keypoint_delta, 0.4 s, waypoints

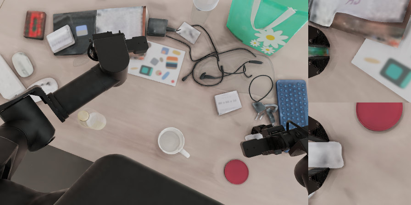R 382 929 16, -1 100 0, -26 0 96, 49. L -174 919 283, -17 99 -4, 26 0 -97, 17. Camera 940, 0 99 17, 100 0 0

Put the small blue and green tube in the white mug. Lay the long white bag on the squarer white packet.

R485472513499500511505500490 L489454486529503524538503495
